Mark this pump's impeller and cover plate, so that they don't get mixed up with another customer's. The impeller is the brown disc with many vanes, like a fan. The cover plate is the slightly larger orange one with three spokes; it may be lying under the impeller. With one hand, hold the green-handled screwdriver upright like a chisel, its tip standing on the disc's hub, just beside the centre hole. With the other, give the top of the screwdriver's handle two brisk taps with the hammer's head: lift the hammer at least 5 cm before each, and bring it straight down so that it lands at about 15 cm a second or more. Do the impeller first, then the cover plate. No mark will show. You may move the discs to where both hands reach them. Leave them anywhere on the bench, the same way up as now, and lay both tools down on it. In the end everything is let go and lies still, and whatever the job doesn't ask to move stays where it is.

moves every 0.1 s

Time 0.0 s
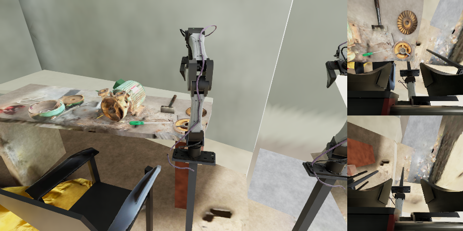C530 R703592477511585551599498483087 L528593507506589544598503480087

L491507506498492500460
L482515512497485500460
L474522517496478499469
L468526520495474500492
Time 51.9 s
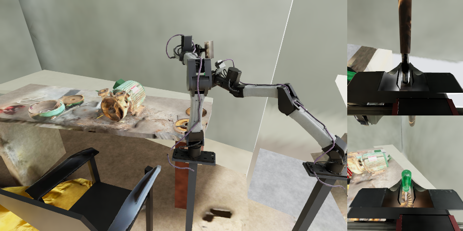C530 R545604547431481570572498570022 L539562556537508593490401513021

R501466497507499511490 L494501505497500497490
R501467497507499511490 L494502505497500497490
R501466497507499511490 L494501505497500498490
R502466497507499511490 L494501505497500498490
R502466497507499511490 L495501505497500498490
R502466497507499511490 L495501505497500498490
R502467498507500511490 L494501505497500498490
R502466497507500511490 L494501505498500498490
R502467498507500510490 L494501505498500498490
R501467497507499510490 L494501505498500498490
R501467497507499510490 L495501505498500498490
R501467497507499510490 L494501505498500498490
R502467498507500510490 L495501505498500498490
R502467498507500510490 L496500505498500498490
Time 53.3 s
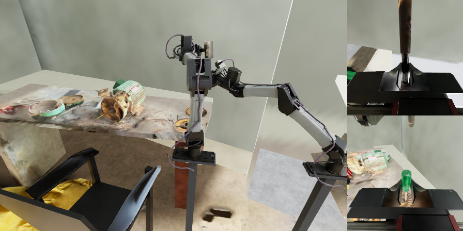C530 R545603547431481570572498570022 L538562556536509593490401513021

R502467498507500510490 L496501505498500498490
R502468497507499510490 L496501505498500498490
R501468497507499510490 L497501505498500498490
R501470497506499510490 L497500505498500498490
R502472498506500509490 L497501505498500498490
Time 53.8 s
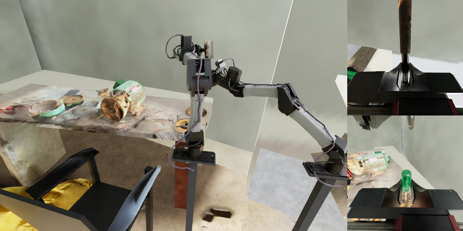C530 R545602547432479570572498570022 L538562556536509593490401513021

R502473498506500509490 L497501505498500498490
R501474498506499509490 L497500505498500498490
R501474498505499509490 L497501505498500498490
R501475497505499509490 L497501505498500498490
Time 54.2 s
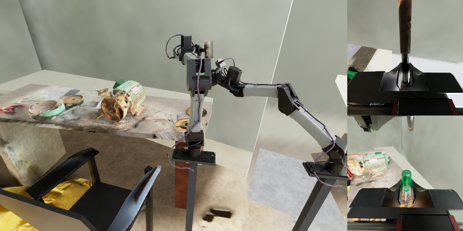C530 R545601547432479570572498570022 L538562556536509593490401513021

R501477498505500508490 L497501505498500498490
R501478498505500508490 L497501505498500498490
R501478498505499508490 L497501505498500498490
R493479490503498507490 L490501496499499499490
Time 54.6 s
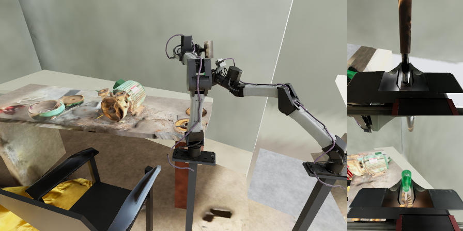C530 R545601547432478570572498570022 L538562556536509593489402514021

R484480482502496505490 L483501488500498500490
R477482474500494504490 L479503480501497501490
R471486468499493502490 L480504472502497502490
R470492467497493500490 L485504465503498503490
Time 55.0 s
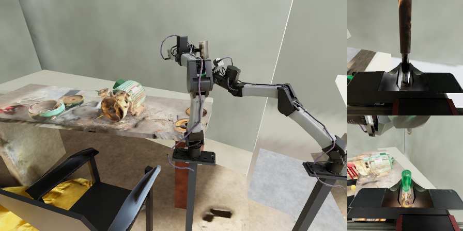C530 R538599541428479567568498573022 L529562553529509595488402513021

R473494469496494499490 L488502464504500504490
R476494471496494499490 L489502466504500505490
R478496472496494498490 L487504468504500506490
R478498471495494498490 L487507470504499506490
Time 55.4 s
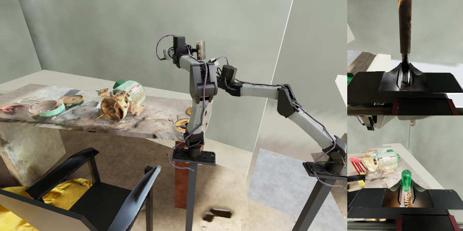C530 R530599532424485563564498577022 L522560543525506597489401508021

R478498469495494498490 L487509470504500506490
R478498467496494498490 L487510471504500506490
R478498467496494498490 L486510472504500506490
R480496466496494498490 L487509472504500507490
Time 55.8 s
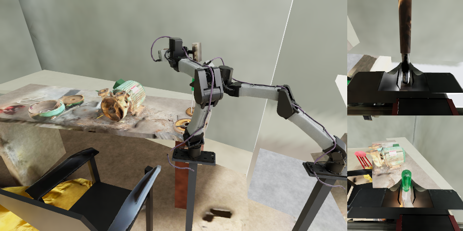C530 R523602522419493558559498581022 L515560534520503598492400505021

R481492467496494499490 L487509472504500507490
R488492477497496500490 L494510481502501505490
R489491479498497500490 L496512484502501505490
R491492481498497500490 L496515486500501504490
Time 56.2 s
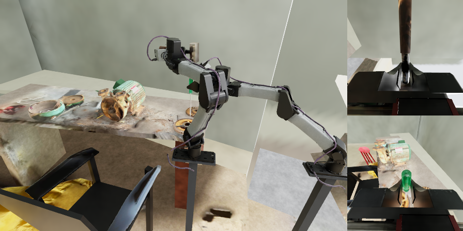C530 R519603515416499555555498584022 L512557527518499598497400499021

R491491480498497501490 L493518486499501503490
R491491483498497502490 L493518490
R494490488499498503490 L494518493499500502490
R497486493500499504490 L496520494
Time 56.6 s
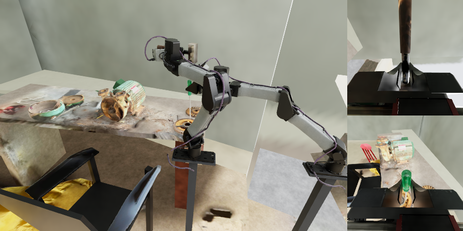C530 R517605511415502553553498585022 L509557523517497599499400497021

R498486497500500504490 L495521494
R498486497500500504490 L495520494497500501490
R498485497500500505490 L494519495
R498489497500500505490 L494520495497499501490
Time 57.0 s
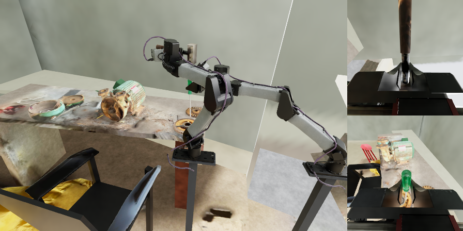C530 R517603510415502553553498585022 L508556520517495598501400495021

R498492498500500504490 L494521497
R497492498500500504490 L496523499497500500490
R497492497500500504490 L497523502496500499490
R497492498500500504490 L497524503495500498490
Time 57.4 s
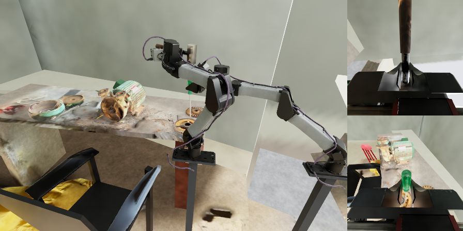C530 R517603510415502553553498585022 L508556518517494598502400494021

R497492498500500504490 L496523504495500498490
R497491498500500504490 L496523504495499498490
R497491498500500505490 L496523504495499498490
R497491498500500505490 L495523504495499498490
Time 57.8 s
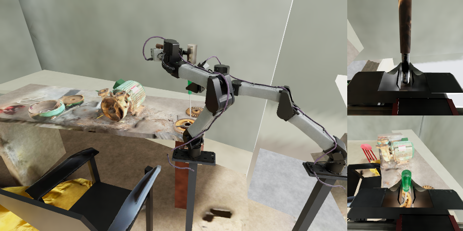C530 R517603510415502553553498585022 L508556518517494598502400494021

R497492498500500505490 L495523504495499498490
R497492498500500504490 L495523504495499498490
R497492498500500504490 L495523504495499498490
R497492498500500505490 L495523504495499498490
R497492498500500505490 L496521504495499498490
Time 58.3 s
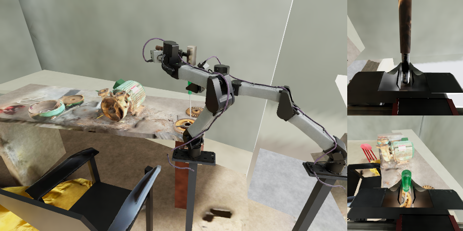C530 R517603510415503553553498585022 L507559519517496598502400495021

R497492498500500505490 L497514503496499498490
R497492498500500505490 L498507502
R497492498500500505490 L499505502
R497492498500500505490 L499505502
R497492498500500505490 L499505502
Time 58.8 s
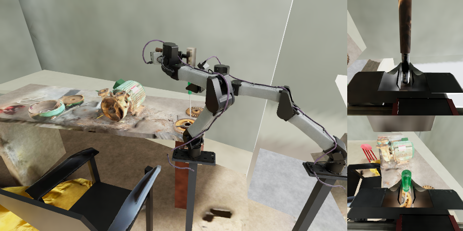C530 R517603510415502553553498585022 L507560519517497599502400496021

R497492498500500504490 L499505502
R498494498501500503490 L499505502
R499496499 L499505502
R499497500 L499505502
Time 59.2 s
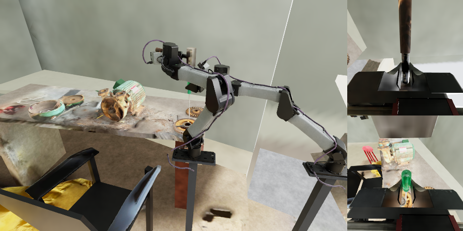C530 R517602510415500552552499585022 L507560519517497599502400497021

R500496500 L498504502
R500496500 L498504501
R500496500 L498503501
R500496500
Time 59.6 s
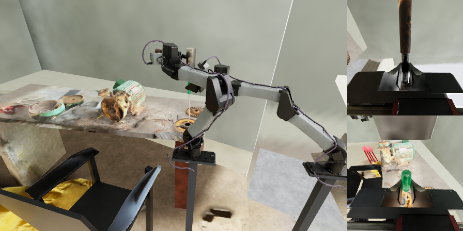C530 R517602510415500552552499585022 L506561519516498599501400498021

R500496500
R500496500
R499502500 L500507501
R499508501500500500490 L499512501
R499514500 L499516500
R499513500499500499490 L499513499
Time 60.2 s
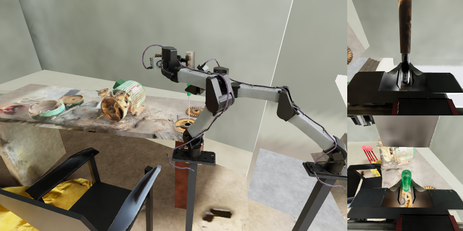C530 R516607510415502552552499585022 L506568520516502599497400503021

R499510500 L500507498504501503490
R499503500500500500490 L501502497506501505490
R499505500 L501498497507501506490
R499506499 L502497496507501506490
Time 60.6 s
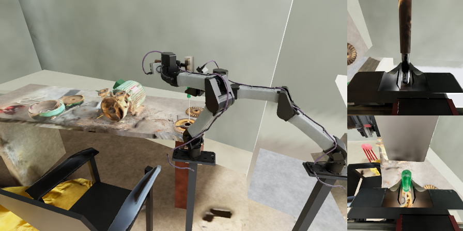C530 R516608510415502552552499585022 L505574520516504599496400504021

R499508499 L502495496507501506490
R499506499 L502491496507501505490
R500502500 L502491496507501505490
R500503500 L502491496507501505490
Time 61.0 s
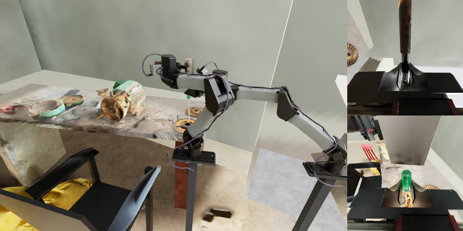C530 R516610510415502552552499585022 L505576520515503599496400504021

R500504500 L501494495507501505490
R500504500 L501494495506501504490
R500504500 L502491496506501504490
R501504500 L503488496506502504490
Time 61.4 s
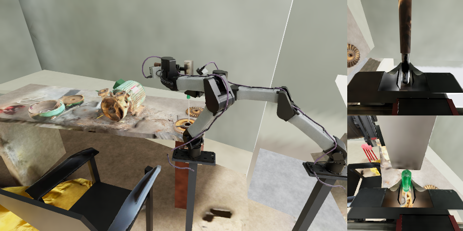C530 R516610510415502552552499585022 L504579520515503599497400503021

R500504500 L504486496506502505490
R501504500 L504487496506502504490
R501504500 L504488496505502504490
R501504499 L504488496505502504490
